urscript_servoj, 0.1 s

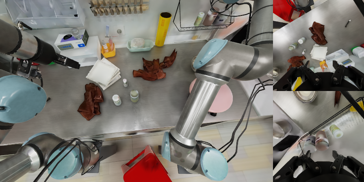R joints 69 -39 29 -112 -95 6, 920 -539 332, 46 -28 -84, 48 87 -2, 87. L joints 69 -122 118 -110 -87 -1, 392 310 360, 40 -10 -91, 32 95 4, 87. Camera 77 10 746, 43 1 -90, 1 -100 0
servoj([1.2108, -0.6777, 0.5014, -1.9598, -1.6652, 0.1127]) # right
rq_move(1) # right
servoj([1.2079, -2.1325, 2.0511, -1.9115, -1.5256, -0.0155]) # left
rq_move(0) # left

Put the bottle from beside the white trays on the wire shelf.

rq_move(0) # right
servoj([1.2504, -2.1977, 1.9689, -1.8130, -1.4455, -0.2390]) # left
rq_move(1) # left
